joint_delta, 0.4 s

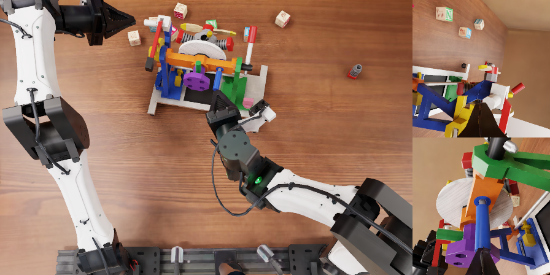R joints 49 94 36 46 36 86, 353 11 183, 96 21 -17, -12 -22 -97, 0. L joints 12 142 143 -78 64 -15, 525 208 221, 29 -86 -41, 13 -39 91, 0. Camera 37 35 886, 30 0 -95, -1 -100 -1

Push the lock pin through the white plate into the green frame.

R482515519497493497500
